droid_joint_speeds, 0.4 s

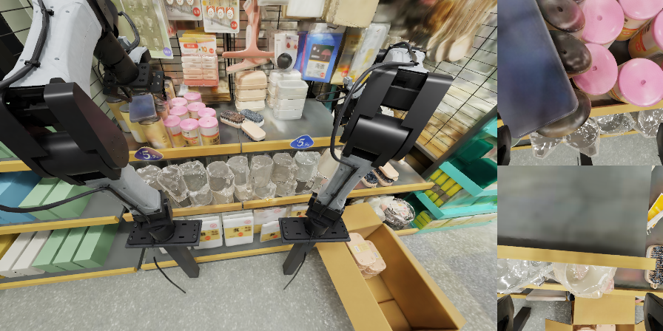R joints -34 83 80 -65 -15 -44, 292 -376 126, 44 0 -90, 20 -97 10, 87. L joints 12 76 97 -84 7 10, 271 268 220, 47 -2 -88, 0 -100 2, 98. Camera -246 -2 469, 69 -4 -72, -4 -100 2

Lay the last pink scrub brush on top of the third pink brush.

[0.88, -0.28, -0.01, 0.00, 0.13, 0.51, 0.10, 0.00, 0.00, 0.00, 0.00, 0.00, 0.00, 0.00]
